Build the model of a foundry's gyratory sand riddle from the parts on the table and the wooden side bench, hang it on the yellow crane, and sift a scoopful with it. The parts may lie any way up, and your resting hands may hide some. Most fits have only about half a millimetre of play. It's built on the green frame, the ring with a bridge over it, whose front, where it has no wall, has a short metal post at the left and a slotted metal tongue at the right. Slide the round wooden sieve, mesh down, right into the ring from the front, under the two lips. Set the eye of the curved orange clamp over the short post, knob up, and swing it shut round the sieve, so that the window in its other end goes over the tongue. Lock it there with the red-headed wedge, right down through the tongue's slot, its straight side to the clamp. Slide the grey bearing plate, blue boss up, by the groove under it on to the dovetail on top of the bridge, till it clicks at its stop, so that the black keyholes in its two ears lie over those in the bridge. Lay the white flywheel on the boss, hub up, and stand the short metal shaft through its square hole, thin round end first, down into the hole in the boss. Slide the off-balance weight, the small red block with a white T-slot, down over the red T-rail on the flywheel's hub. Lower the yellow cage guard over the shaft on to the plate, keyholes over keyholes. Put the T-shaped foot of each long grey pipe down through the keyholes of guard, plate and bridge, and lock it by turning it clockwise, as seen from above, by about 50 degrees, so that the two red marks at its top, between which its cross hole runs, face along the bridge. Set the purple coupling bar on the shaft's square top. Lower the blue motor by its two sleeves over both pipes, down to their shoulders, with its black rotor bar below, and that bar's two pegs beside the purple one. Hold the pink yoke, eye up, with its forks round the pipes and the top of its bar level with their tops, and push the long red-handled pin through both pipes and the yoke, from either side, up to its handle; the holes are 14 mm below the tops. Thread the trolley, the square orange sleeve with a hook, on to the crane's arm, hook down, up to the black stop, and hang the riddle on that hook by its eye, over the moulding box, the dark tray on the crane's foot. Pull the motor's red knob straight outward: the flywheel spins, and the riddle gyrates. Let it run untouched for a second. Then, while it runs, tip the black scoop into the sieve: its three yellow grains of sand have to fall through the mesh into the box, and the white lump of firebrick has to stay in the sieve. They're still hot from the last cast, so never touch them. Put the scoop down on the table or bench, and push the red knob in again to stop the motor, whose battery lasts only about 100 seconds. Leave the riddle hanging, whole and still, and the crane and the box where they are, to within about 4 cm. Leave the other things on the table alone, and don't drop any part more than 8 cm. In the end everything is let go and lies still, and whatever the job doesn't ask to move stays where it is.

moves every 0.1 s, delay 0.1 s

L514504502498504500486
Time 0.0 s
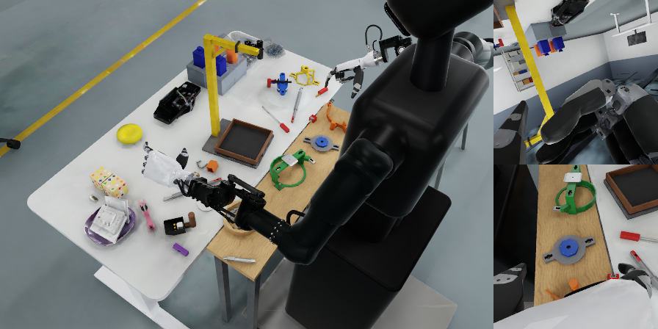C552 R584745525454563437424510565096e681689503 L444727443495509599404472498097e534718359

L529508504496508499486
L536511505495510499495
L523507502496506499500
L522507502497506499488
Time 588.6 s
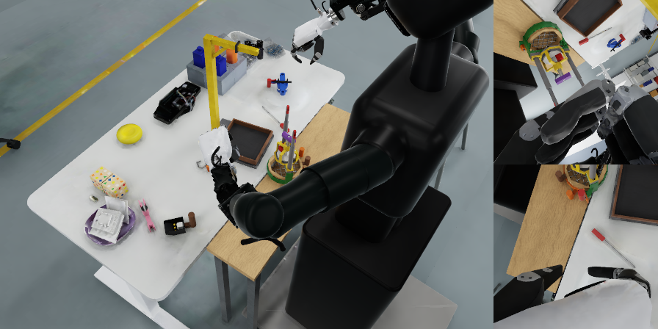C552 R551716525501595468403509524027e640644525 L495718438554554565453455576017e508654340

R498514506505499499500e495510503
R500517506504499498505
R498515506504499499505
R497514507504499500500
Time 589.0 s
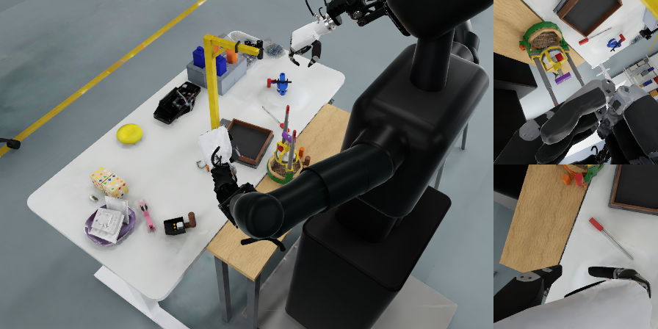C552 R550721528503597476403508523028e638647526 L495718438554554565453455576017e508654340

R498514507505498500500
R498514507505498499500
R498514507505499499500
R498514507505499499500
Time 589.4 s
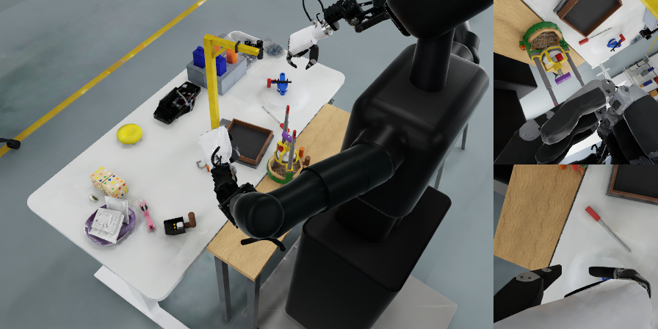C552 R549726532503598483402507521029e636648526 L495718438554554565453455576017e508654340

R498515506504499499500
R498514506504499499500
R498514507505499499500
R498514507505498500500
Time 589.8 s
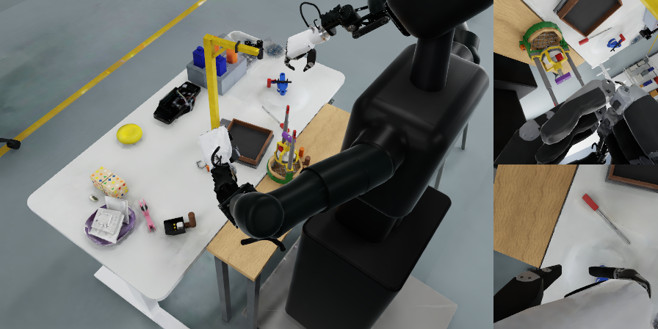C552 R548730535504599490402506520029e633650527 L495718438554554565453455576017e508654340

R498515506505498500500
R498515506505499499500
R498514506504499499500
R498514506504499499500
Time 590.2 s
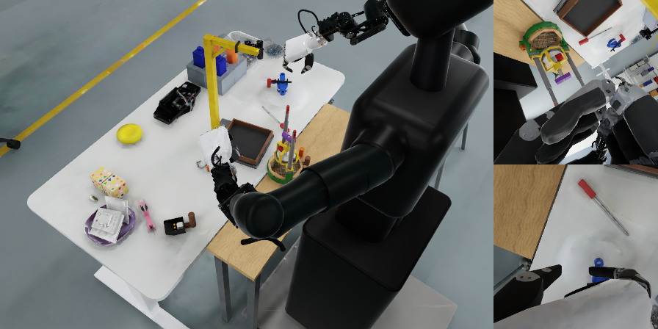C552 R547735538504600498402504518029e630653527 L495718438554554565453455576017e508654340

R498515507505499499500
R498515506505498500500
R498515506505498500500
R498515507505499499500
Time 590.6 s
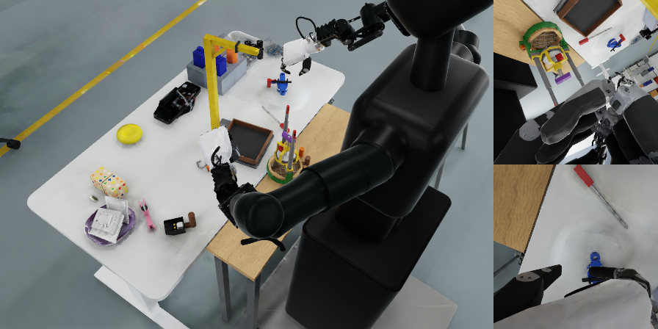C552 R545740541504600505401503516029e627655527 L495718438554554565453455576017e508654340

R498515506505499499500
R498514506504499499500
R498514506504498499500
R498514507505498499500e496514500
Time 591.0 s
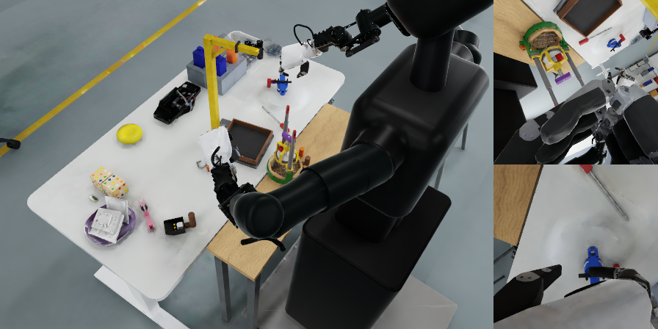C552 R544745544504599513401502515029e624659527 L495718438554554565453455576017e508654340

R498515506505499499500e496514500
R501517506504500499500
R499516506505499500500
R498515506505498500500
